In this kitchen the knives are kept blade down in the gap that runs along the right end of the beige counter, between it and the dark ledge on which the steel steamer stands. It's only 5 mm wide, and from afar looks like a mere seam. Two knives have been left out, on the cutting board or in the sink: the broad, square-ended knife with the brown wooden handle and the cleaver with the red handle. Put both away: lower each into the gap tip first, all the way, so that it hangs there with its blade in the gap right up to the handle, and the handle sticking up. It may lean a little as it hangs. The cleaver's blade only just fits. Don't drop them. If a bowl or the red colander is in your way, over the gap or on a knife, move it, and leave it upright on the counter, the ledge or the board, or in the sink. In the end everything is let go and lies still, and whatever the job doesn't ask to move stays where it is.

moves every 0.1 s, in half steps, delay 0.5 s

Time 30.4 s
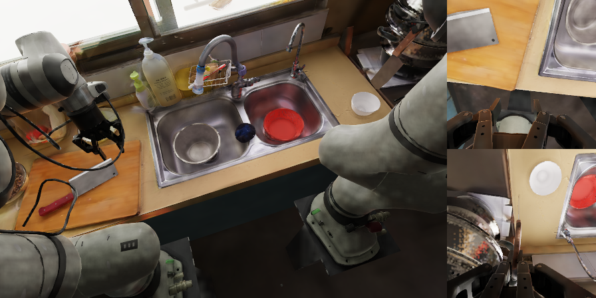C559 R643635426484588545403496475009e578539311 L400660341513594468593499537054e425538264

R501504496 L437522480510538501500
L438516482510538501500
L438518484510538501500
L438518482510538501500
L438518482510538501500
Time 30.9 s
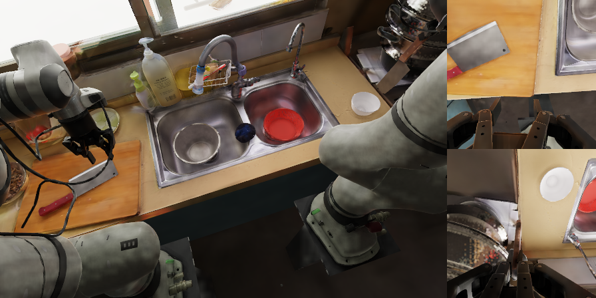C559 R649640425485588546403496475009e582539314 L388664338504596472600499510054e425538262

L438518484510536501500
L440520485511538499500
L440520483509538496500
L438520484509538496500
L437520486509538496500
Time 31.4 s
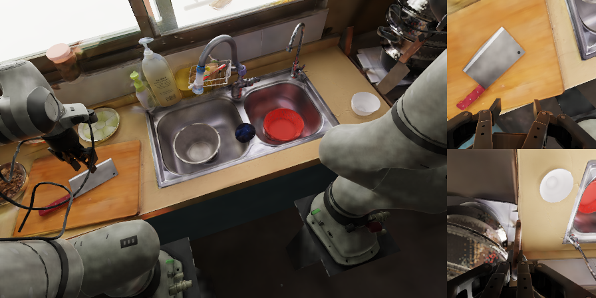C559 R649641425485588545403496475009e582539314 L372669333496598480597499474054e424538258

L440520485509538496500
L440520485507538496500
L439520487507538496500
L443534490505534495500
L453542490505528495500
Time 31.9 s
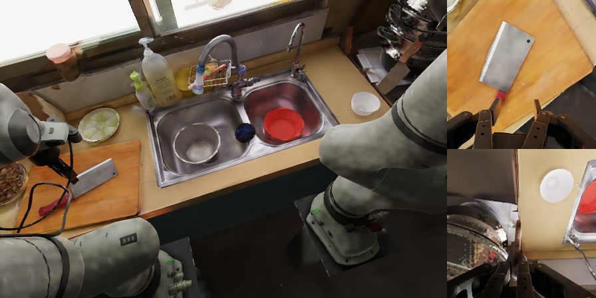C559 R649641425485588545403496475009e582539314 L357674329494599490582499442054e420539259

L466540496503520495500
L481534501502510499500
L493530504
L497530503
L497526503502502500500
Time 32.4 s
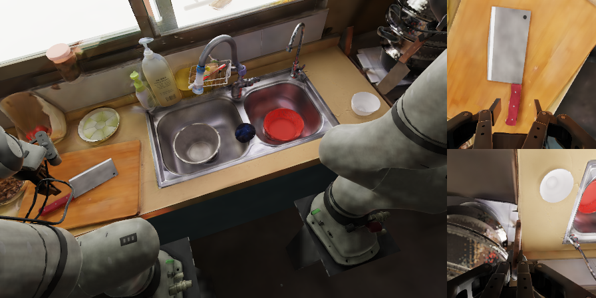C559 R649641425485588545403496475009e582539314 L343681324497600496559499419054e415539265

L495518505
L497516503
L497514503
L495514503
L495514503
